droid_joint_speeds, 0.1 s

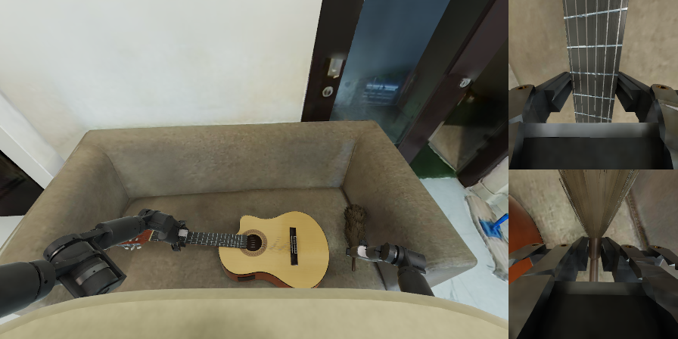R joints -87 86 109 -58 5 41 -6, 518 -449 76, 36 -11 -93, -27 -96 1, 16. L joints -123 -96 130 -12 -26 28 76, 593 327 91, 25 -11 -96, -96 6 -26, 57. Torso joints 167. Base. Camera 119 1 1061, 68 0 -73, 0 -100 0

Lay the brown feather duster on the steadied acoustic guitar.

[-0.09, 0.04, 0.01, -0.36, -0.03, 0.27, 0.03, 0.89, 0.00, 0.00, 0.00, 0.00, 0.00, 0.00, 0.00, 0.39, 0.000, 0.000, 0.000, 0.00]
